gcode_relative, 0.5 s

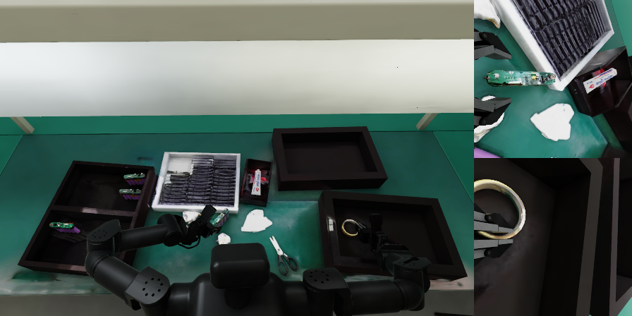R 379 -615 44, 71 5 -71, 8 -100 0, 11. L 387 110 86, 49 -42 -76, -66 -75 0, 60. Camera -94 1 1337, 57 0 -82, -1 -100 0

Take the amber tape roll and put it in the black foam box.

T1 G91 G1 X0.0 Y-0.4 Z0.1 A0.0 B0.0 C0.0 S56.3
T2 G91 G1 X0.2 Y-0.8 Z0.1 A-0.1 B-0.1 C0.2 S6.7
